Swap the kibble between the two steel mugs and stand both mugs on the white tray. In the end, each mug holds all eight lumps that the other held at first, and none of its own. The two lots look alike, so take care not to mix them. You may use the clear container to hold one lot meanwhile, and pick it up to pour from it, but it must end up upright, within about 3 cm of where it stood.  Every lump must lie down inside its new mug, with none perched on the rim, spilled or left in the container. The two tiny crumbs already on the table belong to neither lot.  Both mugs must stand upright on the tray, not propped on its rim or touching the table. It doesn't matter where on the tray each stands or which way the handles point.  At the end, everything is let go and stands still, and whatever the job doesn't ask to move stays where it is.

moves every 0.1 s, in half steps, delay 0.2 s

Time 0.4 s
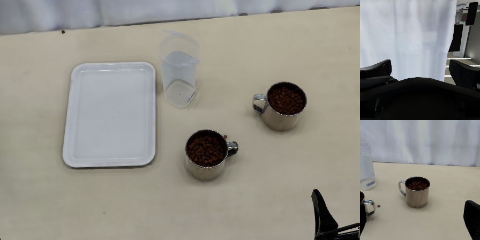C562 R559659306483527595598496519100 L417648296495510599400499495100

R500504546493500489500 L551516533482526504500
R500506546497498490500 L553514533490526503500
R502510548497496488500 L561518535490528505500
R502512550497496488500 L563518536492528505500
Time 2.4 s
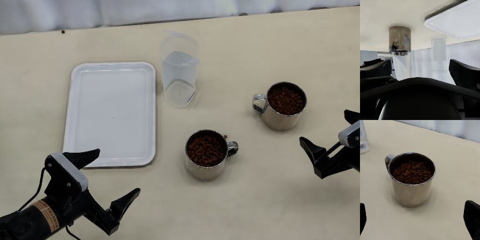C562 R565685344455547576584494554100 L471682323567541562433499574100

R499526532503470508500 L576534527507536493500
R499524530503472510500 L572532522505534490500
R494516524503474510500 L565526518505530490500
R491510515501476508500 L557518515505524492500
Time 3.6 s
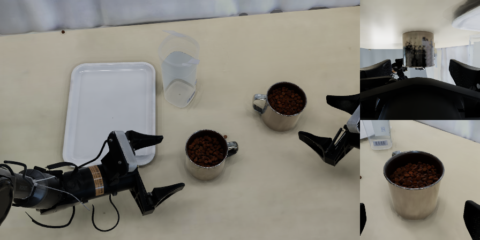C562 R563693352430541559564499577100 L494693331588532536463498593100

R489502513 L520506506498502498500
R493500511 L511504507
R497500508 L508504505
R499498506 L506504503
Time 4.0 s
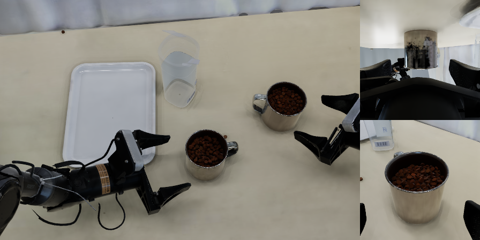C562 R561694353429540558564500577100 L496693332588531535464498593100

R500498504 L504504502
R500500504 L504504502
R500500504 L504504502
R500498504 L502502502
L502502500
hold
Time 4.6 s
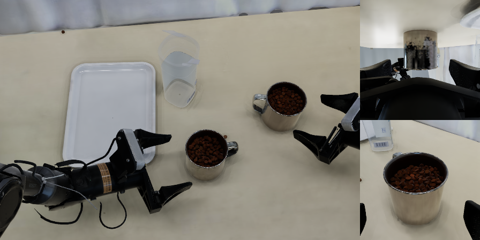C562 R561694354429540559564500577100 L497693332588531535464499593100

hold
hold
hold
R489508509500498502500 L511504507
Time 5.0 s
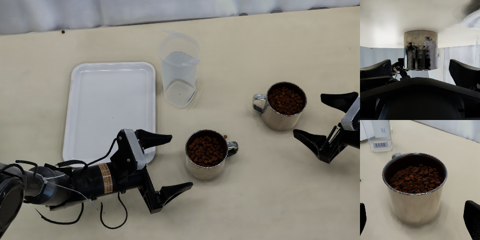C562 R561694354430540559564499577100 L497693332588531535464499593100

R481514516 L523510512
R461526531 L546518520
R450532542 L564524526500498498500
R463526535 L550518520
R469526531 L543514518
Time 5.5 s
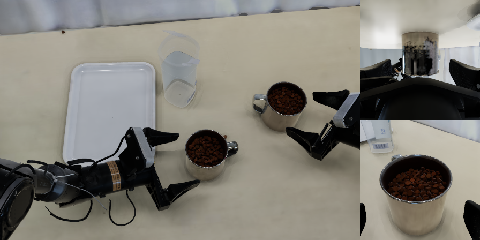C562 R556697358428538558562500578100 L503696335588531535464499593100

R474524528 L538512519
R480522524 L533510517
R485516517 L525506512
R495510510500500498460 L511502507500500500460
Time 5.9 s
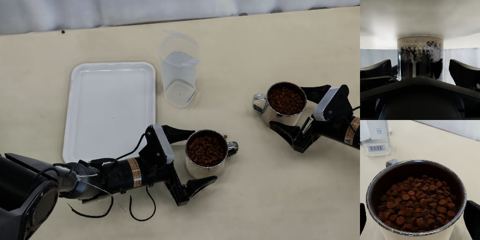C562 R550700363428538558563500578100 L510699337588531535463499593100

R500508504500500498460 L504500504500500500460
R504506502500500498460 L500498502500500500460
R504506500498500498460 L500498500500500500460
R504506500498502498460 L500498500500500500460
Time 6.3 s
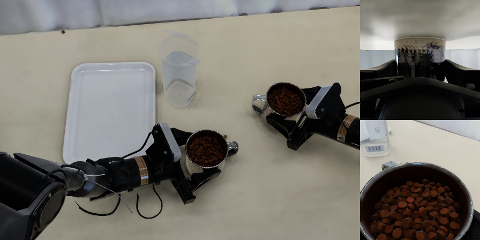C562 R548701364428538558562500578079 L512699338588531535463499593080

R502506500498502498460 L500498500500500500460
R502488498 L500480500
R504472498 L500460500502500500490
R500464498500498498490 L497434506512502505490
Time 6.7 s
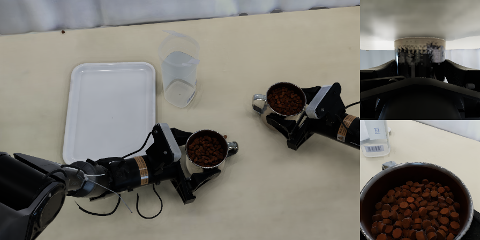C562 R549701364428538558562500578079 L512699338588531535463499593080

R492458497 L495408510522504506490
R486454495502494502490 L495390512530506505490
R480456496504494502490 L490386521532504505490
R474458496504492502490 L486390527532504505490
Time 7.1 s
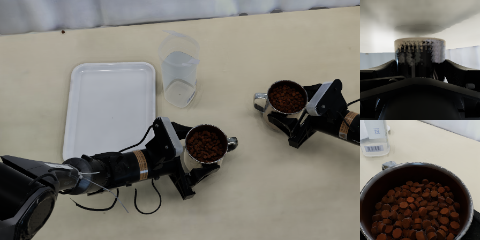C562 R549698364429541557562499578079 L511691339586534537464491593080

R470460495504492504490 L479392534534502507490
R476466494502494504490 L485412529526502502490
R474466496502494504490 L485410531526500502490
R470464495504494502490 L483408537528500502490
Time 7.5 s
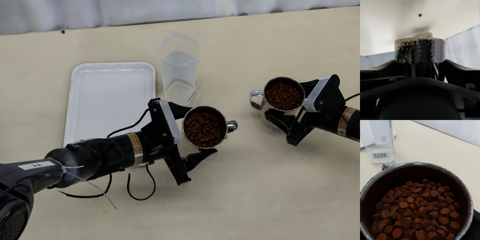C562 R546695364427541555560499580079 L508679344585534540466476591080

R466462493504492502490 L478398542532500505490
R472466494504494502490 L483412535526500502490
R472468494502494504490 L479412538526500504490
R468468493502494504490 L476412544528500506490
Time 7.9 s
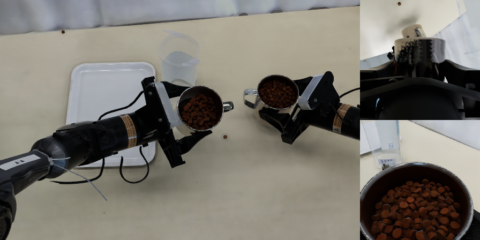C562 R542692363425540553557499582079 L506669349583533545467464588080

R464466493502492504490 L472404550532498507490
R470468493502494504490 L477418538526498504490
R470468493504494504490 L476424544528498504490
R468466493504494502490 L471426554527498508490
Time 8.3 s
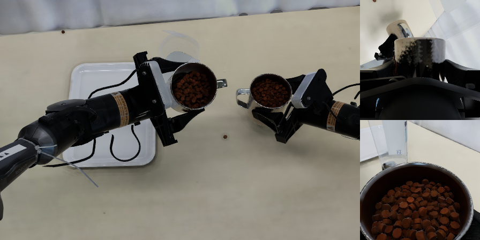C562 R538691362424541550555500584079 L502660357581532549469453582080

R462464493504492502490 L468422566531496511490
R470468493502494504490 L474440550523496508490
R468468493502494504490 L471458554523496510490
R466466495502494504490 L468468564523496512490
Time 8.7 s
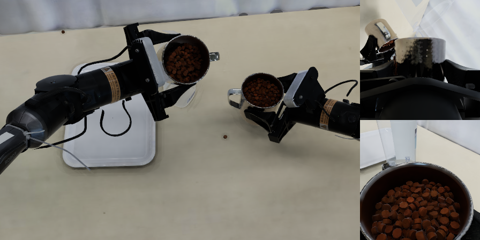C562 R533689361422541548552500585079 L497651366578529555471439574080

R462462495504492502490 L463466577527496516490
R468466495504494502490 L471468558521496512490
R468464497504494502490 L469476560521494512490
R466462497504494504490 L468486568523494514490
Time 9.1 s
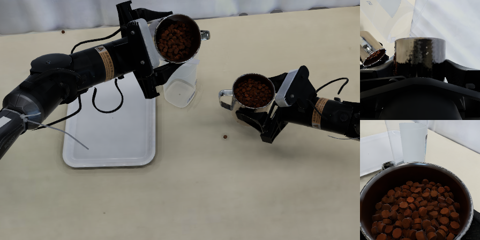C562 R528687360421541545550500587079 L494649376575529559475430567080

R462460497506492504490 L467492579527494518490
R470462497506494504490 L473490558521496514490
R472462500506494503490 L473494556519496514490
R474464500504496502490 L477496552519496512490
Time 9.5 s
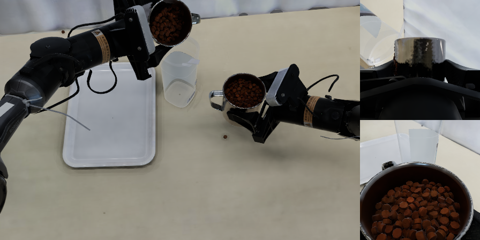C562 R524686359419541543547500588079 L490652386572530563479423560080

R474464500504496502490 L477498552519496512490
R476464500506496504490 L480498546517496512490
R480466500506496504490 L483494539515496509490
R486468501506496504490 L484484527513496507490
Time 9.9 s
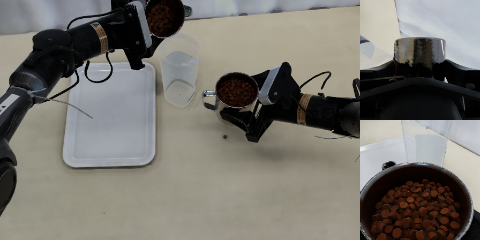C562 R520684359419541541545500589079 L488656394569530565484418555080

R488468503506498504490 L486480523514496505490
R488468503506498504490 L486478521512498505490
R486468501504496504490 L488480521512498505490
R486468501504498504490 L486482521512498505490
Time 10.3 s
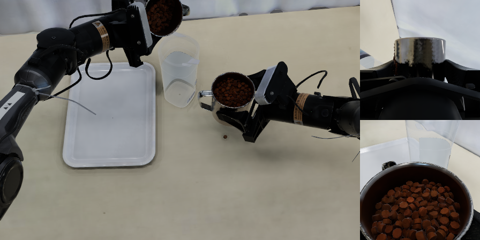C562 R519684359418541540544500590079 L487658397568530567487416552080

R488468501506498503490 L486482521510496503490
R488470501506498503490 L486482519510496503490
R490470501506498504490 L489478515510498503490
R492472501504498504490 L489474511510498503490
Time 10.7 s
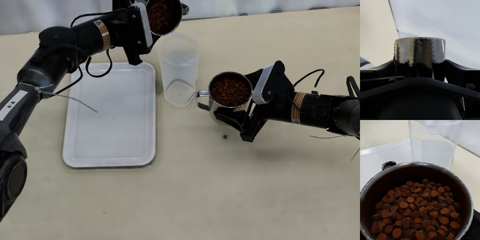C562 R518683358418541539543500590079 L487661399567531567488415551080

R494472503506498504490 L489470509508498501490
R494472503506498504490 L489468507508498501490
R494472503506498504490 L489468507508498501490
R494472501 L489470507508498501490
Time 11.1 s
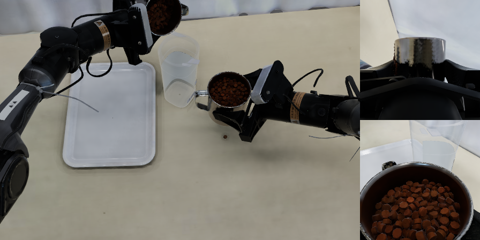C562 R517683358418541539543500590079 L487661399567531567489414550080

R494474501 L492472505506498501490
R496480500 L494478503
R496490498 L498482502
R498496498 L500486500
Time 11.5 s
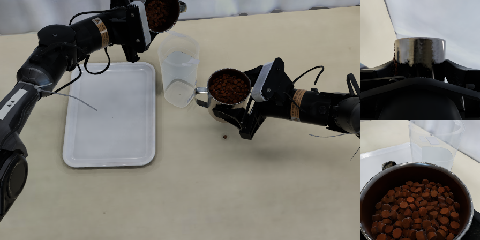C562 R517680359417539540543499590079 L485659401566530569490413548080

L502490500
L500494500
L502498498
hold
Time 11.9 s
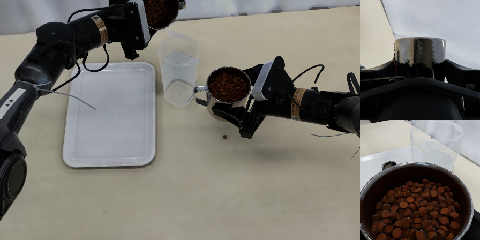C562 R517679359417539540543499590079 L485657401566529569489412547080

hold
hold
L500504500
L500504500
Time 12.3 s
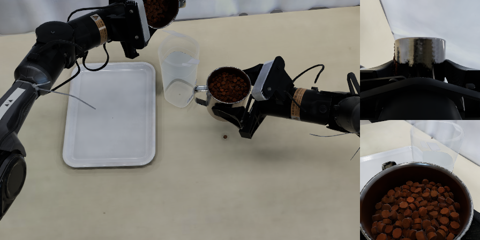C562 R517679359417539540543499590079 L485657401566529569489412547080

L500504498502500502490
L502502498504500504490
L506498495513504511490
L511494491523506516490
L517490485532508523490
L522488480536508527490
L524488478538508529490
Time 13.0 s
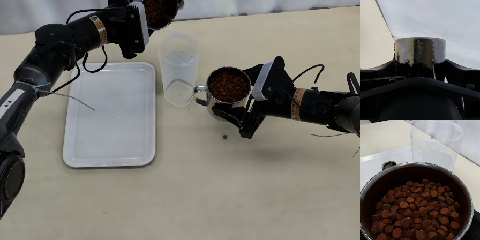C562 R517679359417539540543499590079 L485657400565527571497408538080

L524488478540508529490
L526486478542510530490
L526486480542508528490
L524486480540508526490
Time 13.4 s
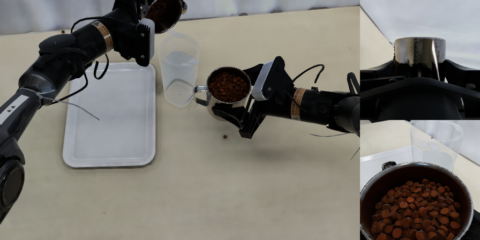C562 R517679359417539540543499590079 L487655397563523574515403518080

L524488478538506525490
L520488482533506519490
L519488484527506514490
L519486486521508508490
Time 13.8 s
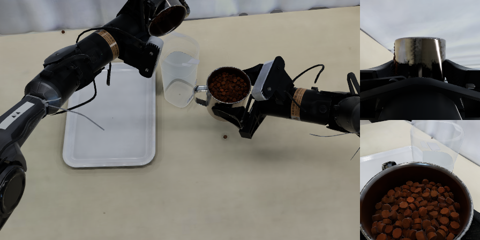C562 R517679359417539540543499590079 L489655395561518577530405499080

L519484486520508506490
L521482484518508504490
L521482484518508504490
L523482484518508504490
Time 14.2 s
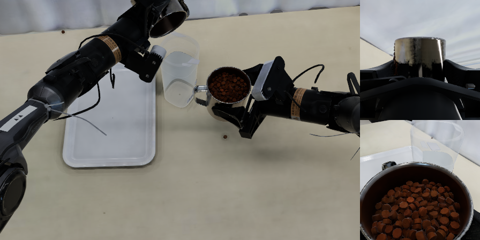C562 R517679359417539540543499590079 L489655394560516578537407491080

L521482484518508504490
L521482484520508504490
L519482484520508504490
L519482484520508504490
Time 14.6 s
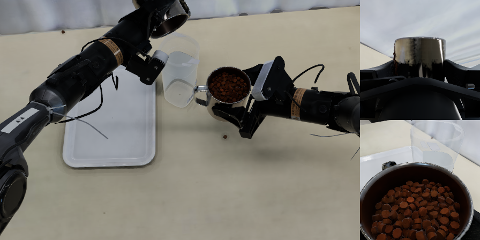C562 R517679359417539540543499590079 L490654393560514578541410485080

L521482484520506502490
L521480484522506502490
L521482484522506504490
L522480482526506506490
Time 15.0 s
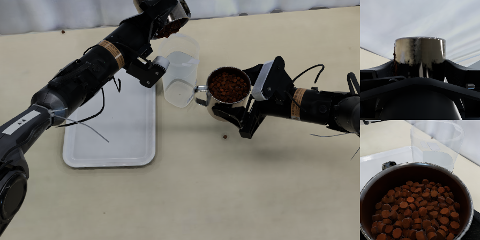C562 R517679359417539540543499590079 L491654392560511579544413478080

L520480482528506506490
L520482480529506509490
L520482480531506509490
L520482480530504507490
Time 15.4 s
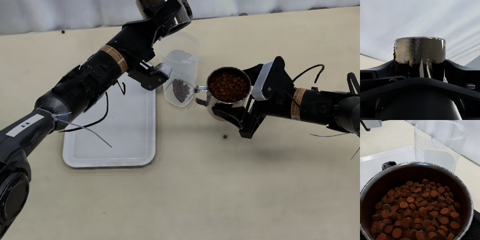C562 R517679359417539540543499590079 L492654390560506579549419469080

L520484482528504506490
L517488483520504502490
L515494487514504501490
L511500489508504501490
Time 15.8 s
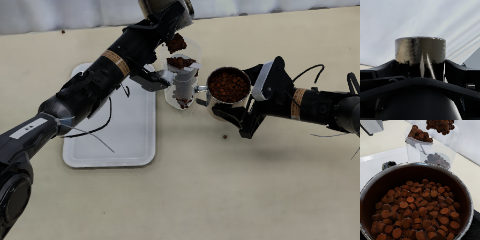C562 R517679359417539540543499590079 L493651389561499579553426459080

L511502491504504500490
L511504491
L511504491504504498490
L511504493
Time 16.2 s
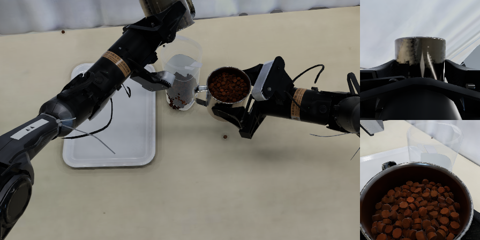C562 R517679359417539540543499590079 L493651388561498579553427457080

L508504495
L504506498
L500510500
L498510502
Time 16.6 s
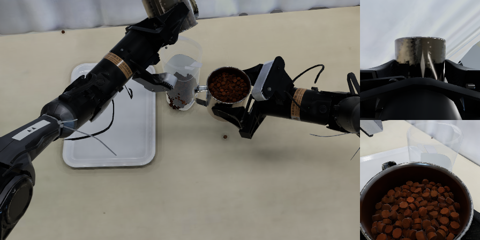C562 R517679359417539540543499590079 L495650387562495578552428454080

L498508502
L498506502
L498504502
hold
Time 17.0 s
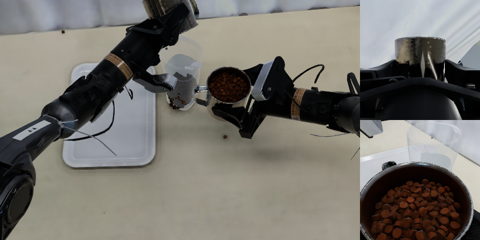C562 R517679359417539540543499590079 L495650387562495578552427455080

hold
hold
hold
hold
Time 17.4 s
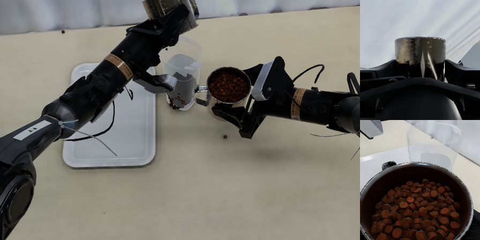C562 R517679359417539540543499590079 L495651387562496578552427455080

R500498500 L498490500496500498490
R500494500502500498490 L500480500492500495490
R498480500510496495490 L498476498481502486490
R498470498517494491490 L495472494474502478490
R496464498521492490490 L489472485468504473490
R496462500523490488490 L484476479464504471490
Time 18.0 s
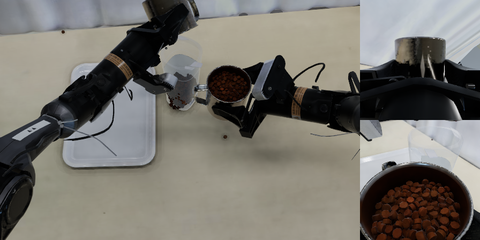C562 R516677359417538540541496591079 L495651387562499578547420462080

R496462502523490488490 L474492470462502471490
R498460504525492486490 L469502465460502472490
R497458508527492486490 L467508461460502472490
R495458510527492486490 L466510457460502472490
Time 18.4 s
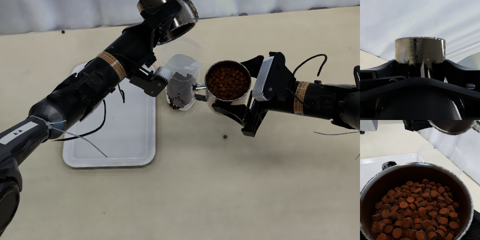C562 R516670357416538539535483592079 L492649383564504577532408479080

R493458509527492488490 L464510455460502472490
R493460509527492488490 L462510453460502472490
R491460511527492488490 L464510449460502471490
R491462513527494488490 L464512449462502471490
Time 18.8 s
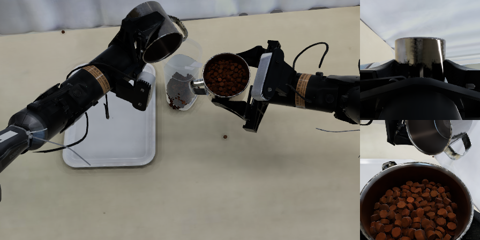C562 R514664357416537539529470591079 L485653376565513575517402502080

R487462515525494488490 L468514447462502473490
R485464515525494488490 L470516447462502473490
R481466516527492488490 L472518447460502472490
R478468518527492488490 L476520448460502472490
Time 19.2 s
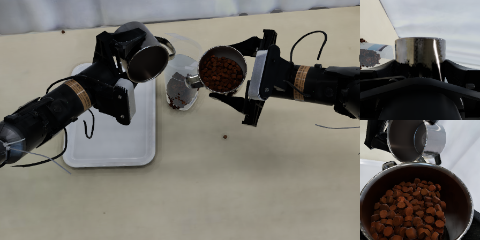C562 R512659358415536539522457588079 L479656368567519572502403524080

R472472520527494488490 L480522450460500472490
R468474519525494488490 L484522450460500472490
R464476521525494488490 L488522453460500472490
R462478523525494490490 L490524453460502472490
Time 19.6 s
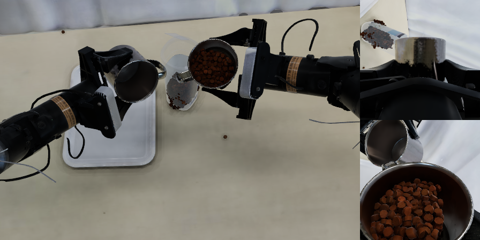C562 R507655359415536538514445583079 L475661360570525567487412545080

R458484522525494490490 L494524455458502474490
R454492522525494490490 L496522455458502474490
R452496522523494490490 L499520460458500474490
R450496524523494490490 L501520460460500474490
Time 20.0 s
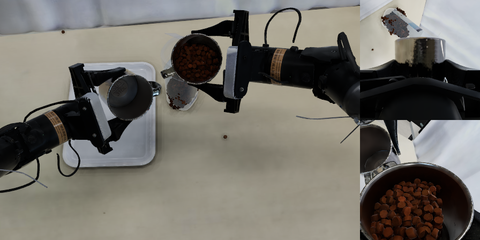C562 R500651360414535536505434575079 L474667353574529561475428565080

R448498524523492492490 L503520464460500474490
R448502522523492492490 L505518464458500474490
R446506517523492490490 L507520468456500474490
R446510517523492490490 L507522470456500474490
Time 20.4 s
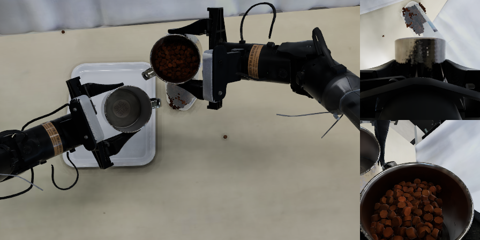C562 R491651361413535534496426567079 L474670347577531555466448578080

R446512517523492490490 L508524473456500476490
R452514518521492492490 L508524475458500478490
R466512517517496493490 L508520481467500483490
R474512518515498493490 L505516484473500486490
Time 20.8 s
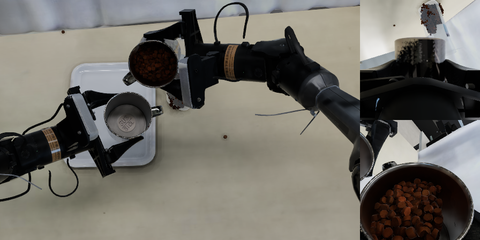C562 R481654361411536530486419557079 L475672343582532548459474587080

R478510518513500493490 L503514488477500488490
R478508518512500495490 L503514488477500490490
R481508516512500495490 L503512490479500492490
R485506515510500495490 L503510490483500492490
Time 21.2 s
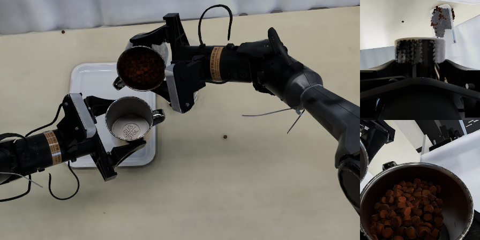C562 R478656361411536529483417552079 L476674342584532545457486589080

R487506517508500497490 L503510492487500493490
R487506517508500497490 L503508494487500493490
R487508517510500495490 L503510494484500495490
R491506515508502497490 L502508496488500497490
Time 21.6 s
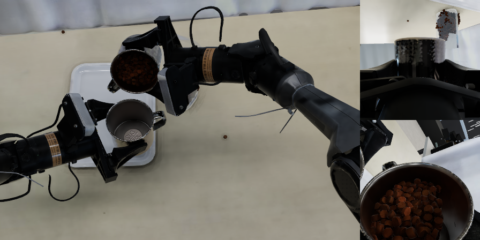C562 R475657361411537527480415549079 L477674341585531543456495590080

R495502514506504497490 L500506496494500497490
R499500516504504498490 L500504500
R501498516504504498490 L500504500
R501498516504504498490 L500506500
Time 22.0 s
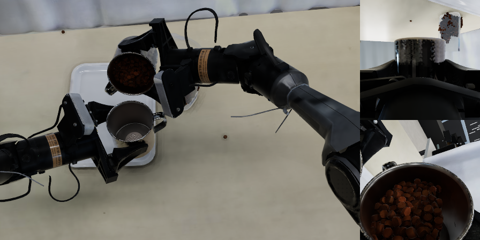C562 R474658361411537527478414547079 L477675340585532542456500590080

R501498516504506500490 L500504500
R501498514
R499500510
R499498506
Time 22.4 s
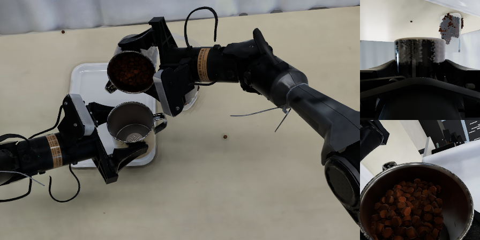C562 R474658362412538529478414545079 L477675340585532541456501590080

hold
hold
hold
hold
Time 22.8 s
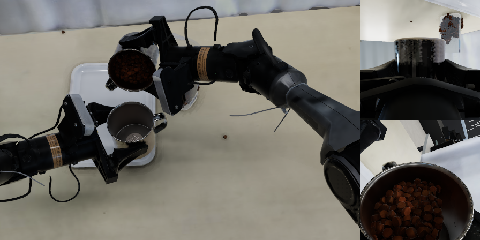C562 R474658363412537530479414546079 L477675340585532541456501590080

hold
R498498498504498498490
R498498496506498499490
R497494490518496498490
R495490486528494496490 L498500502
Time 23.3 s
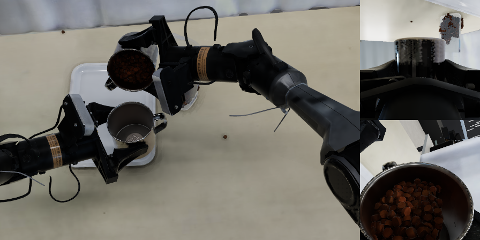C562 R474658363412537530478413544079 L477675340585532541456501590080

R494488477539492495490 L498500502500502502490
R494486473545492496490 L498498504
R494486471548492498490 L498498504
R496486472548492498490 L498498504
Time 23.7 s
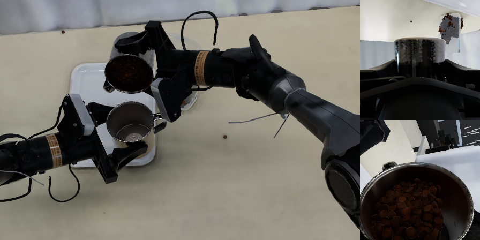C562 R472657361411533532475407527079 L477675341585532541456500590080

R496486472550492498490
R498484472550492500490
R496484472548490502490
R497482470546490502490
